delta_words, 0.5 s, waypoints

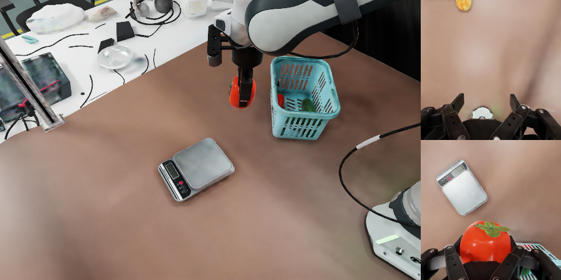R 89 512 536, 1 100 0, 5 0 100, 81. L -639 260 -98, 8 99 -6, 62 0 79, 88. Camera 739, 0 80 60, 100 0 0

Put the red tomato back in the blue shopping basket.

R right 185 down 6 away 122 cw 5 tipleft 1 close 39
